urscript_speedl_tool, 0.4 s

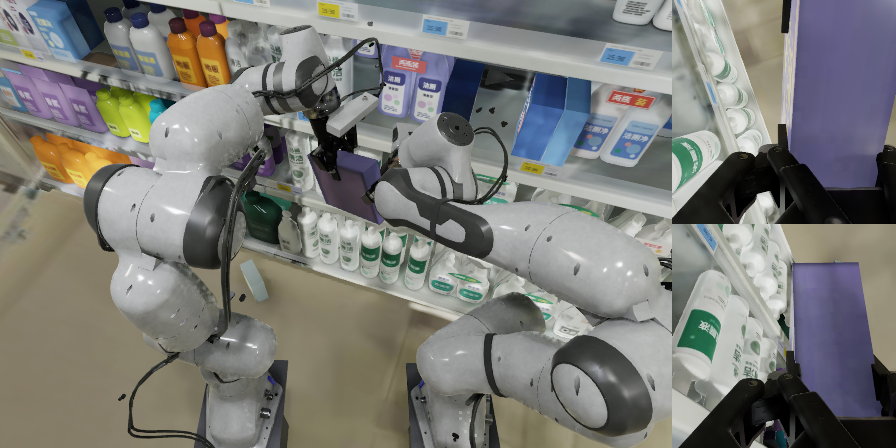R 64 797 690, -35 87 35, -69 1 -73, 49. L -6 784 753, 26 94 -21, -65 1 -76, 50. Camera 1559, -3 80 60, 100 3 0

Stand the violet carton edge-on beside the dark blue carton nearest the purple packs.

speedl(in_tool([0.000, 0.000, 0.000, 0.00, 0.00, 0.00]), a=5) # right
rq_move(232) # right
speedl(in_tool([0.001, 0.002, -0.003, -0.01, 0.00, 0.00]), a=5) # left
rq_move(0) # left
